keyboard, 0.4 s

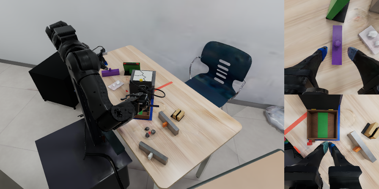R 2 705 658, 5 82 57, 100 1 -10, 0. L -264 749 1110, 64 76 14, 20 1 -98, 51. Camera 825, 0 68 73, 100 0 0

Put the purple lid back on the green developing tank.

L> d4 f6
